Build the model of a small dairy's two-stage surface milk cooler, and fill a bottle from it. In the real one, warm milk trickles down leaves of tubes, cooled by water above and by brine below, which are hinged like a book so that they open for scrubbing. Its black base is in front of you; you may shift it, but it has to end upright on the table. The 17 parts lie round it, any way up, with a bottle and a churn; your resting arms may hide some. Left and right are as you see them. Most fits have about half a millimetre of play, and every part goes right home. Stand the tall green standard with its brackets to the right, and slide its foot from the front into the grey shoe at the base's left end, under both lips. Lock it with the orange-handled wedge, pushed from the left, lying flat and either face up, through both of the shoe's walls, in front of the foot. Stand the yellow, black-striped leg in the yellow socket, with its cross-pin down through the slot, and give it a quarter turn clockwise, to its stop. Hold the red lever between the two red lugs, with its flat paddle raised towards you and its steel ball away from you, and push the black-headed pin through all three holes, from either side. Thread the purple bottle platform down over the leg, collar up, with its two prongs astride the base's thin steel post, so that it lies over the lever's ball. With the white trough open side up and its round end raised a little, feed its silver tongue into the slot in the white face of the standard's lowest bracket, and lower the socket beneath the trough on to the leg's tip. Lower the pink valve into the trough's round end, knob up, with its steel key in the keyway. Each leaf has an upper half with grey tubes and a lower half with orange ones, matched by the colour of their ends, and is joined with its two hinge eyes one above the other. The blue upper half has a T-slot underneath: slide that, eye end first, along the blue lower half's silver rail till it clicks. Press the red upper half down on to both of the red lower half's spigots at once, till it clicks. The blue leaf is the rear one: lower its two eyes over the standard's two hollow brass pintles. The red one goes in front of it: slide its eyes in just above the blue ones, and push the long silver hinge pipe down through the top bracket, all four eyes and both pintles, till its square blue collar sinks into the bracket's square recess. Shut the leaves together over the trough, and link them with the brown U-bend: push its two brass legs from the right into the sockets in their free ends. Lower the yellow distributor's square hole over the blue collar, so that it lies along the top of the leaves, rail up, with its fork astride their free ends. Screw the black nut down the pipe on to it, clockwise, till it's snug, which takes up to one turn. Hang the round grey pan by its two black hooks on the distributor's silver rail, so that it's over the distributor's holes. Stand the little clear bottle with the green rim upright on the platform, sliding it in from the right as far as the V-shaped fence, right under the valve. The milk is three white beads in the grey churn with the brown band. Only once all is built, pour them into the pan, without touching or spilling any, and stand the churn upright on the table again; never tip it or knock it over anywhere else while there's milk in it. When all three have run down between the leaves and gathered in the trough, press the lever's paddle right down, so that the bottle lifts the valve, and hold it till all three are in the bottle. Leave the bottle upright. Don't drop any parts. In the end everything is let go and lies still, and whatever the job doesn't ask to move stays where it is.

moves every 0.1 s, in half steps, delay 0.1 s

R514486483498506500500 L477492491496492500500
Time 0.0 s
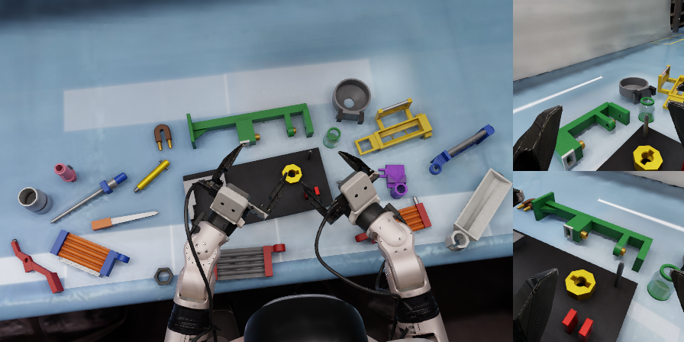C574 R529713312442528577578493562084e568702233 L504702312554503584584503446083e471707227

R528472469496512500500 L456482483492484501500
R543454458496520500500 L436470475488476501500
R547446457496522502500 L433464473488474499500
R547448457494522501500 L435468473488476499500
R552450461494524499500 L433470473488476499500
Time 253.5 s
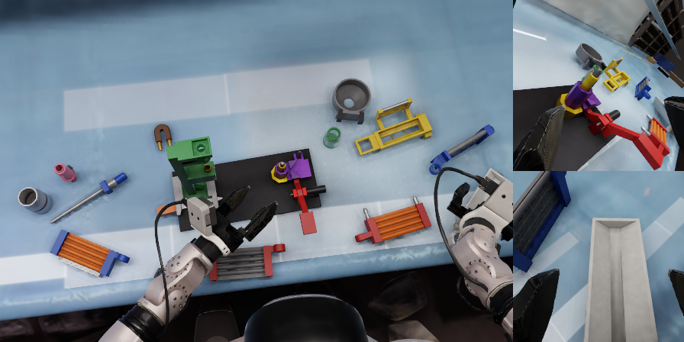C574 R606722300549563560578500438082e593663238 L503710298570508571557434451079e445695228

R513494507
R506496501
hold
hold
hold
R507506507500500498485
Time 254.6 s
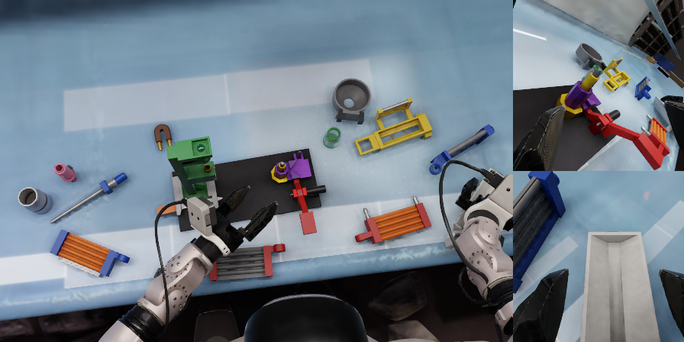C574 R610725304550562561577500437068e592670238 L503710298570508571557434451079e445695228

R513506509
R515500512
R511506511
R509508509
R506508503e494516499
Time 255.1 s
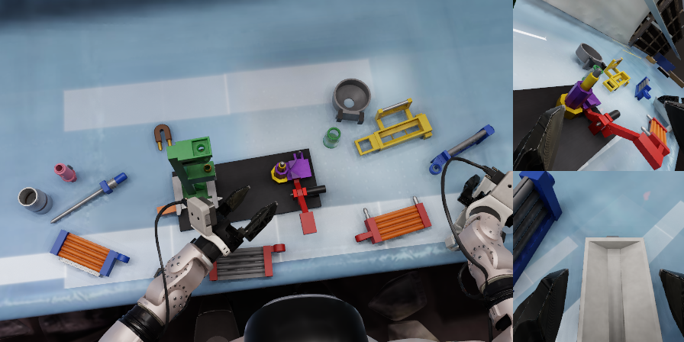C574 R612727307550561561577500437068e591674238 L503710298570508571557434451079e445695228

R502506498e496512496
hold
R504494502
R502496500
hold
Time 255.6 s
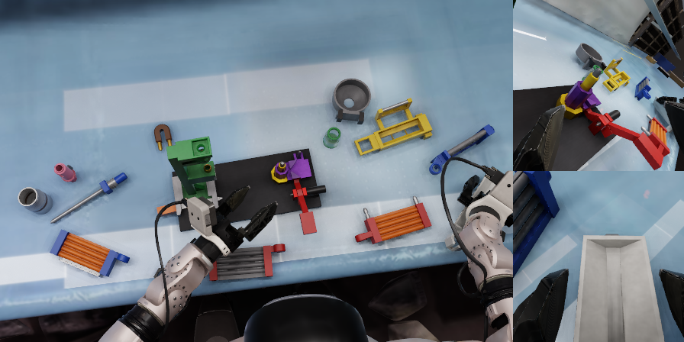C574 R613728307550562561577499437068e590676238 L503710298570508571557434451079e445695228

hold
R500498500500500498460
R500500500500500498460
R500500500500500498460
R500500500500500500460
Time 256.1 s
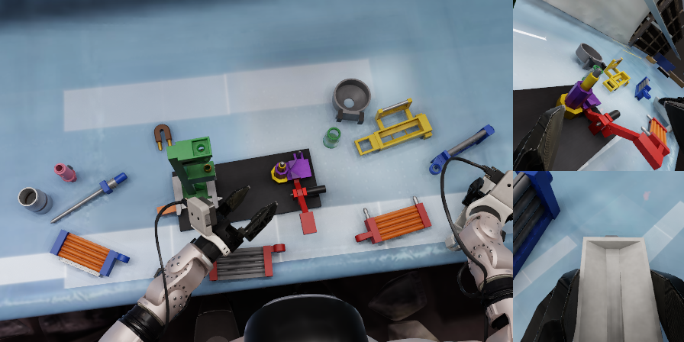C574 R613728307550561561578499437050e590676238 L503710298570508571557434451079e445695228

R500500500500500500460
R500500500500500500460
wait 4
R500474504 L484494484514492504500
R501448506502500500490 L469488468525484509500
R489434525510494501490 L464480464535482512500
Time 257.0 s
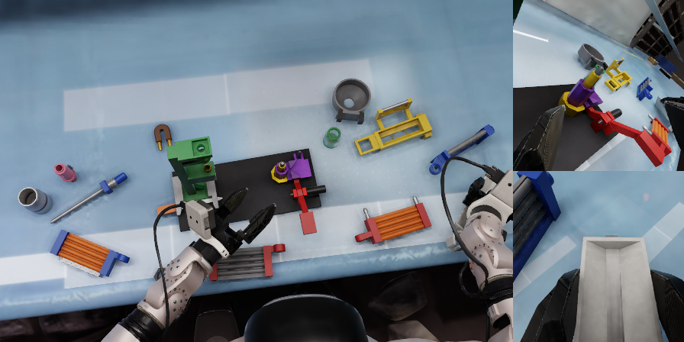C574 R613726307550561561578498438050e590675238 L501711296568507573559436451079e446695226

R477436548518488504490 L467472472537484512500
R472442553518484504490e497504508 L471476475533486510500
R469444559520482504490e495512511 L473482475529488513500
R467444563522480502490 L473486475527486515500
R465442567524478501490 L473490475524486519500
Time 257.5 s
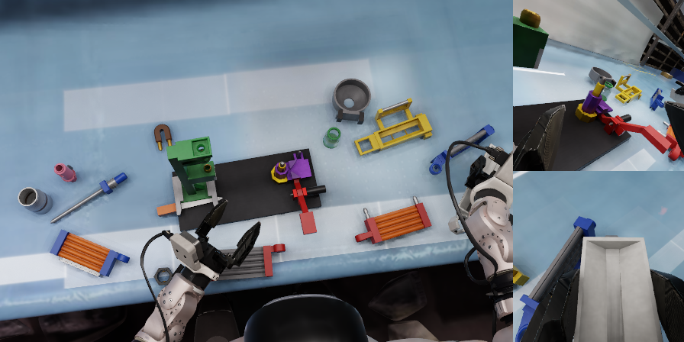C574 R608714316542555572584506446050e591673239 L494708289558495581570452447079e446694216

R479464542516486500490 L480494484517490514500
R476466540514486500490 L483498486512494515500
R467464545516482502490 L481502486510492521500
R457452558520478502490 L478504483511490527500
R474468537514486502490 L485502488508494519500
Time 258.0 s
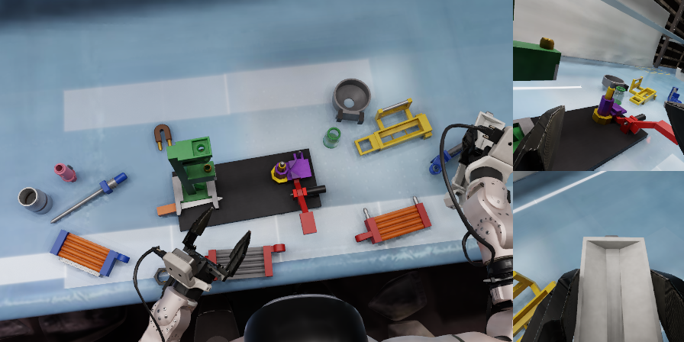C574 R601704328531544584590514459050e590673244 L489707286552492585580468448079e446693211

R472468535514486500490 L489500491506494519500
R463460542516482500490 L487504491504494523500
R450446553520476500490 L485506488503494528500
R468464537514484502490 L491506493502496520500
R464468532512484499490 L492506495500496522500e497492488
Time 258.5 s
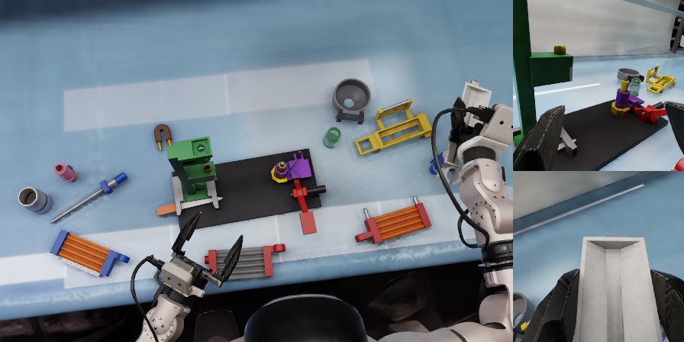C574 R593696337519534592595518474050e588674249 L486708284548497588586484452079e444690209

R454460537514480500490 L490508495499494526500
R441448544518474500490 L489510495499494530500
R463466528512482499490 L492506497500498520500
R459470526510482499490 L492506497498498522500
R445464528512478497490 L488506497497494526500
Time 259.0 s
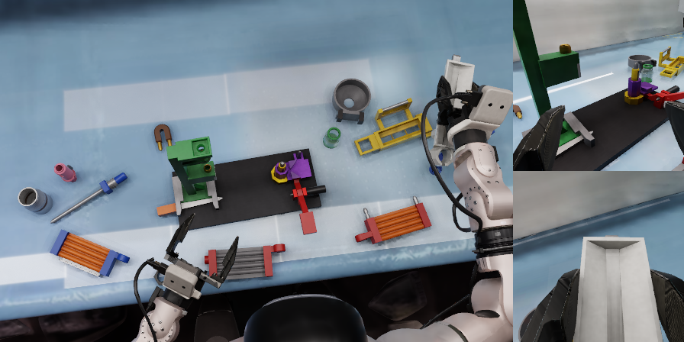C574 R584689344506525597597519489050e586674254 L483709284545505589589499455079e443687207

R434456533516472498490 L489506495497494530500
R430462529514470498490 L489502495497494532500
R425464526513468495490 L487500495494494534500
R429466522513472495490 L489498495495494532500
R428472516511470495490 L490486497495496532500
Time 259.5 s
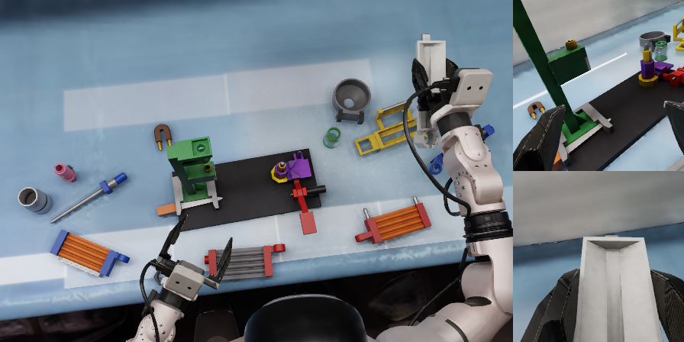C574 R570682350486516598598517511050e583673260 L480709283538517591589518459079e439682207

R420476513511466495490 L490476497492496533500
R428476510509470495490 L492476495493496529500
R425480506509470493490 L492470495491496527500
R419482503509466491490 L490464497489494527500
R427484502507470493490 L494468497489496523500
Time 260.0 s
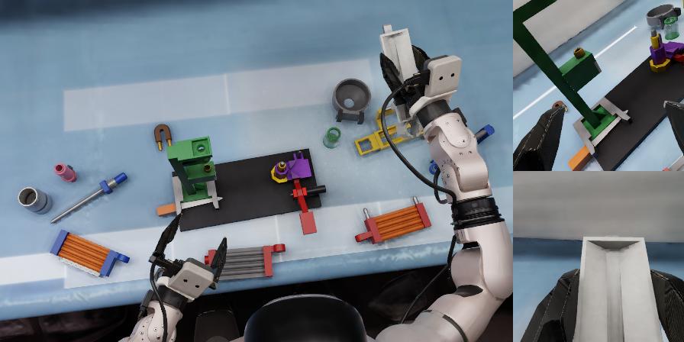C574 R555679352465513593594511534050e579672264 L478704283531530590584537460079e435674208

R428486496507468493490 L498484498493496511500
R420490491507464493490 L498498498
R430490492507470495490
R431492488505470492490
R424496482505466489490 Le495486510
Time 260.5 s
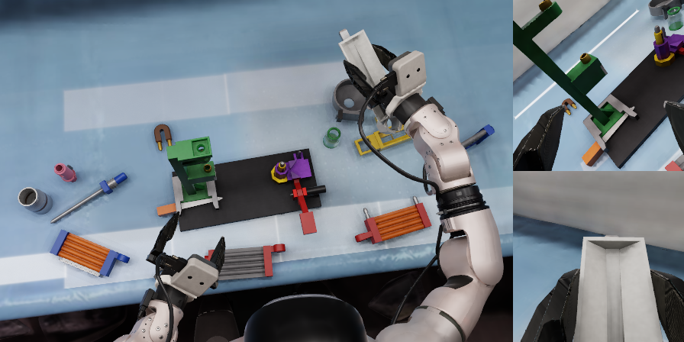C574 R541680351445514583584505555050e575672268 L478700283527535590582541459079e433669211

R433494485505470492490 Le495484510
R436500481503470490490 L500502498
R428502474503464490490 L496504498
R438498477503470492490 L496504500
R441506473501470490490
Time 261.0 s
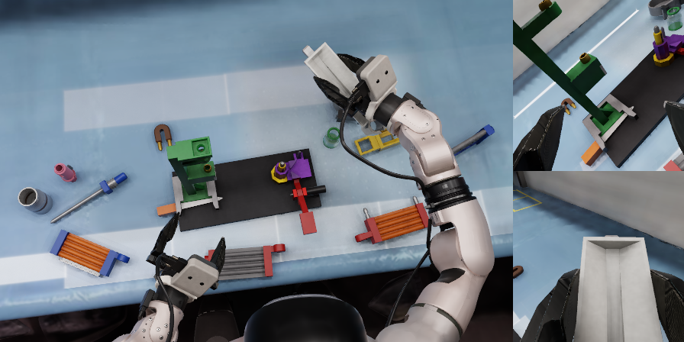C574 R527683346429520568569498573050e572671271 L478700282527535590582541459079e432667212

R435510467501466488490
R445504474501470492490
R445506470501468490490 Le497486510
R442510461499464488490 Le495486511
R451504469501472492490
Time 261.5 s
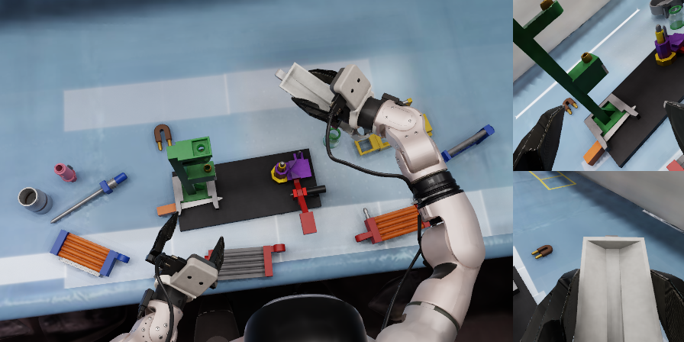C574 R518688339418528550551494586050e569671273 L478700283527535590581542459079e432666213

R454508465501470490490
R448512458499464488490
R442520445498458484490
R446522444496458481490
R452522442496456481490
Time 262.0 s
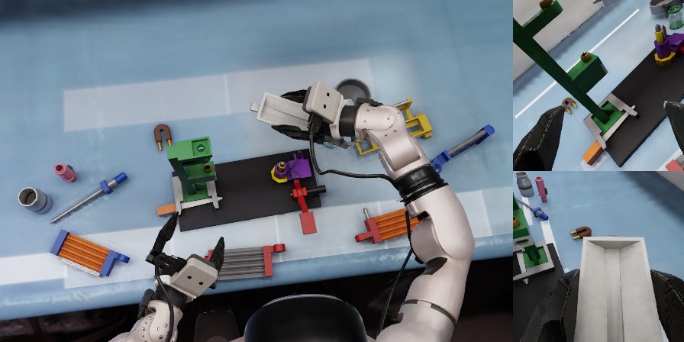C574 R508694330412539528527493596050e565671275 L478701283527535590582541460079e432666214

R456520443494458481490
R474512463497472488490 Le497488510
R477508467497476488490 Le497488512
R477506467499476490490
R475504467499474490490
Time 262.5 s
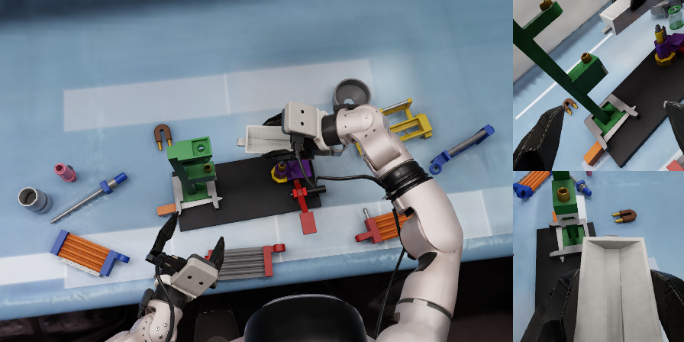C574 R503700320414551504503496600050e561670277 L478700283527535590581542459079e431664215

R481500476499480492490
R480496480501484494490
R482496484500488496490
R480496484500488496490
R480494484500488496490
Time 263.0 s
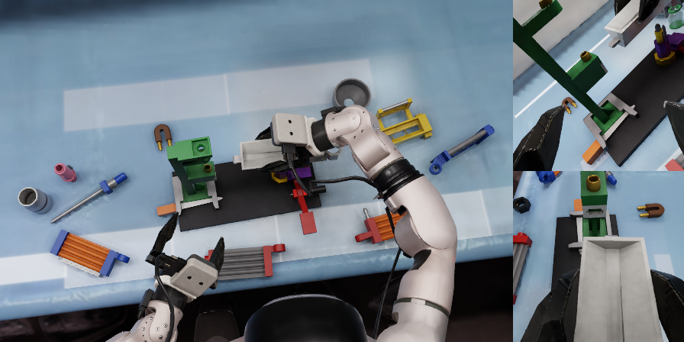C574 R501703315418557493491499600050e559670278 L478701282527536590582541459079e431664215

R481494486500488496490
R479494486498488496490
R481492490500490498490 Le497490510
R486490496 Le497490510
R490488499
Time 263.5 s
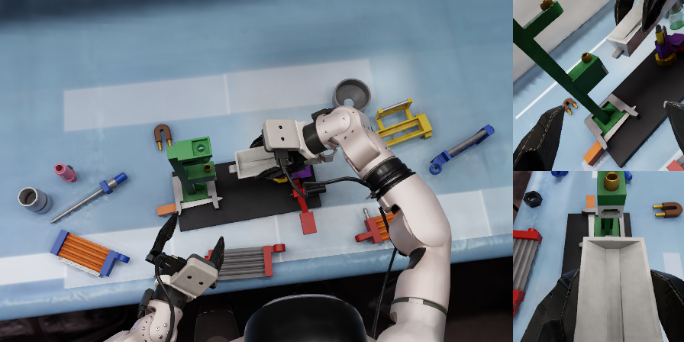C574 R500705312421560487485501599050e557669278 L478700283527535590581542459079e431664216

R488486499
R488486499
R488486499
R490490499
R494494499
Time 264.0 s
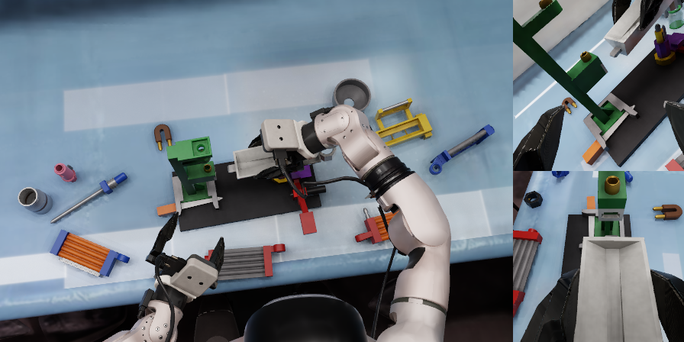C574 R499704312421560487484500599050e557669279 L478701283527535590582541459079e431663216

R496496500
R496496500
hold
hold
hold
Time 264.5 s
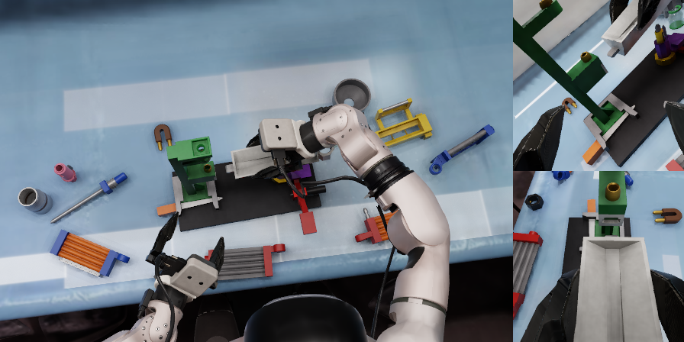C574 R498703312421560487483499599050e556669279 L478701283527535590582541459079e431663216

hold
R494500499
R488500497
R490502497
R488502497
R486500496
R488500497
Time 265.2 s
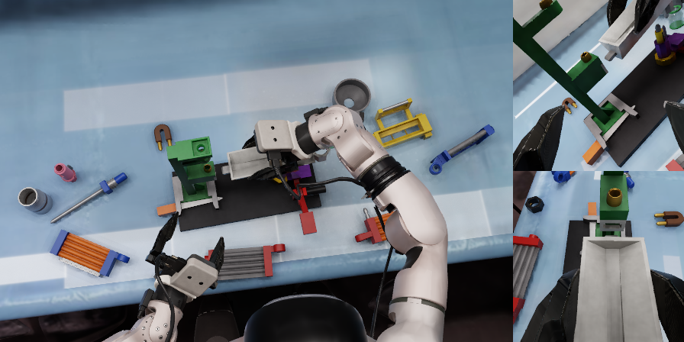C574 R496703311421559486483500598050e556669279 L478701283527535590581541459079e431663216

R494500499
hold
hold
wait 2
R496502500
R492502497
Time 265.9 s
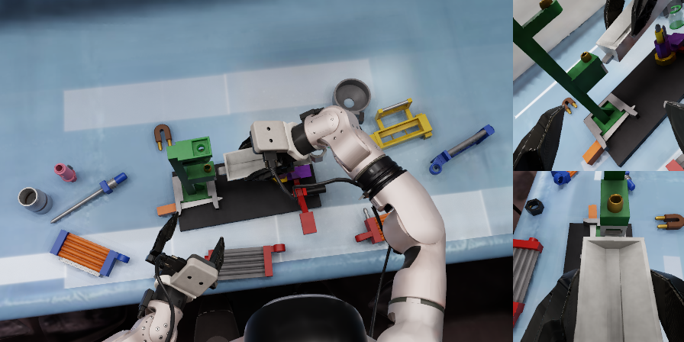C574 R495703311421559486483500598050e555669279 L478701283527535590581541459079e431663216

R490502497
R490502499
R488502499
R490502501
R494500499
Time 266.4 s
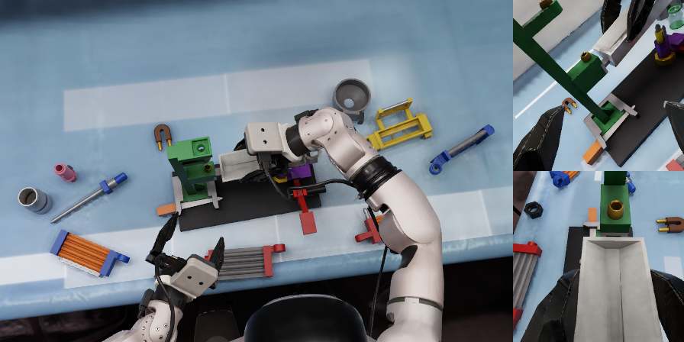C574 R492703310421559486483500598050e553669279 L478701283527535590581541459079e431663216

hold
hold
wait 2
R496502500
R492502499
R490502499
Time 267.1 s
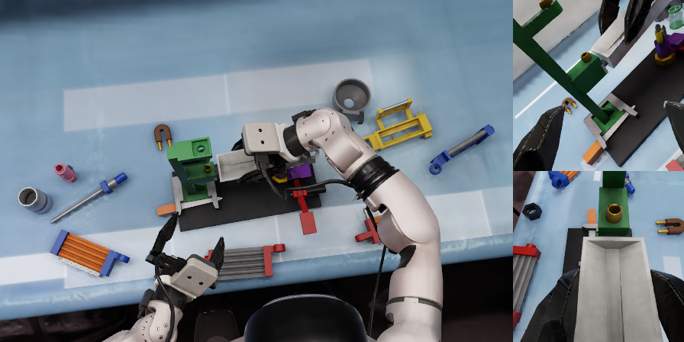C574 R491703310421559486483500599050e553669279 L478701283527535590581541459079e431663216

R490502499
R492502499
R496502500
hold
hold
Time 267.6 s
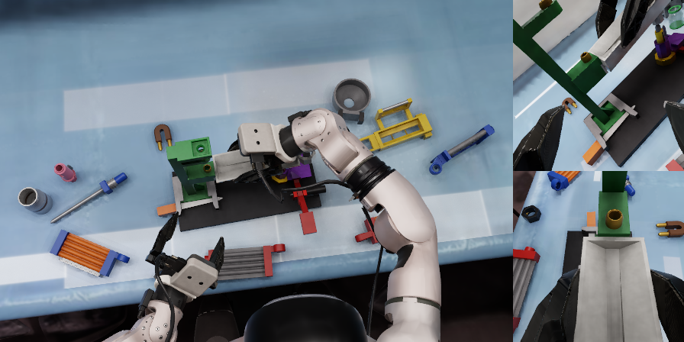C574 R490704310421559487483500599050e552669280 L478701283527535590581541459079e431663216

R500502500500500502490
hold
R500502498499500506490
R502504498497500508490
R502504498497500508490
R502504500497502508490
R500504500497502508490
